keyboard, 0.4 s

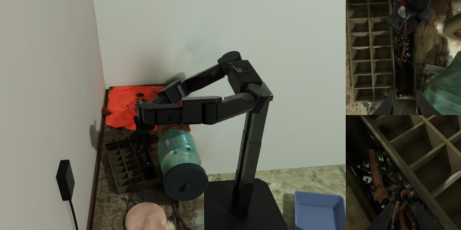R -174 1120 1314, -18 74 -64, -96 1 28, 23. L -132 915 1205, -12 93 35, 95 0 32, 24. Camera 1177, 0 56 83, 100 0 0

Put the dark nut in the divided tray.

R> a9 r45 w72 i2 e5 l1 z28
